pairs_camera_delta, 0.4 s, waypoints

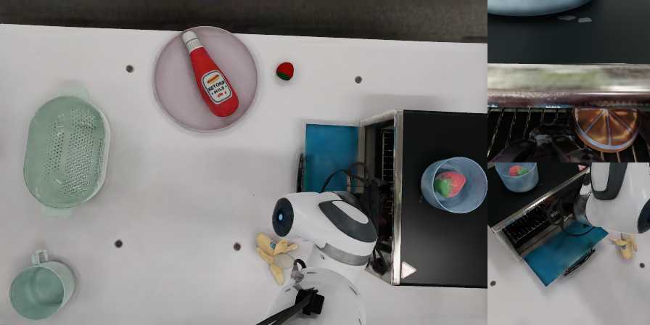R 378 110 958, 81 6 59, -4 100 -4, 55. Camera 1055, 3 -4 -100

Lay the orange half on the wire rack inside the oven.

position x=+0 y=+0 z=+0 rotation rx=+0.0 ry=+0.0 rz=+0.1 grip=+14
